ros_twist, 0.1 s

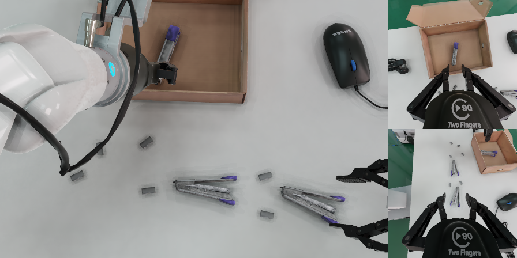R 383 -193 107, 14 66 -74, 98 -21 0, 60. L 589 68 90, 38 -15 -91, -20 -98 8, 37. Camera 299 -2 847, 25 1 -97, 0 -100 -1

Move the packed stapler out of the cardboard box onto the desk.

right_twist: {linear: {x: 0.000, y: 0.000, z: 0.000}, angular: {x: 0.00, y: 0.00, z: 0.00}}
right_gripper: {position: 0.060}
left_twist: {linear: {x: 0.047, y: -0.017, z: -0.106}, angular: {x: 0.02, y: -0.02, z: -0.36}}
left_gripper: {position: 0.045}
